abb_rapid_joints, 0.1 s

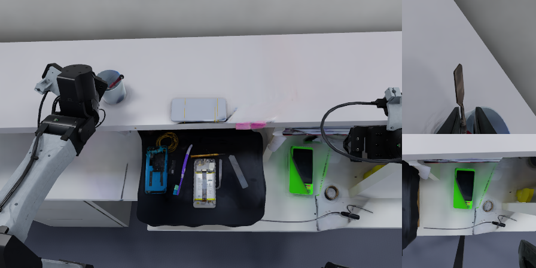R joints -13 78 98 -85 -7 -11, 275 -354 465, 45 2 -89, -1 -100 -2, 98. L joints -9 90 75 -14 -26 -58, 475 310 430, 84 31 -44, 53 -56 63, 14. Camera 13 -7 1014, 46 3 -89, 1 -100 -2
T_ROB_R: MoveAbsJ [-12.7,77.6,98.2,-84.6,-6.7,-10.6], vmax, fine, tool0;
T_ROB_R: g_MoveTo 98.2;
T_ROB_L: MoveAbsJ [-8.9,90.2,74.8,-13.8,-25.7,-58.2], vmax, fine, tool0;
T_ROB_L: g_MoveTo 13.7;

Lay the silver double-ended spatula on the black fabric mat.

T_ROB_L: MoveAbsJ [-8.9,90.1,74.8,-13.9,-25.7,-58.3], vmax, fine, tool0;
T_ROB_L: g_MoveTo 0.0;
